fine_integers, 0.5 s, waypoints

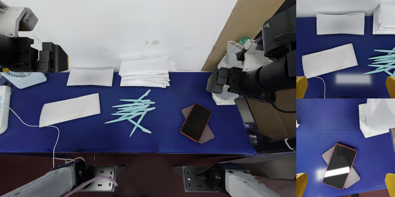R 251 -244 215, 37 -5 -93, -21 -98 -2, 94. L 273 276 299, 47 1 -88, 1 -100 0, 94. Camera 52 5 540, 46 0 -89, 1 -100 0
25138,-24377,21495,30521,-3236,5925,9400,27346,27559,29925,-30450,-85,-7547,9400

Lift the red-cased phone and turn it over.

21999,-20530,5660,28726,-8703,4867,9400,27346,27559,29926,-30450,-85,-7548,9400
